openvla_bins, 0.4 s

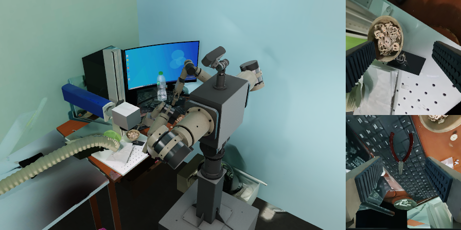R 0 -95 2175, -33 79 52, 4 56 -83, 52. L -191 98 1948, -40 48 78, 90 36 24, 66. Camera 1271, 0 -83 -56

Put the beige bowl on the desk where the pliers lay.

128 128 128 128 128 128 180 121 135 143 127 129 128 91
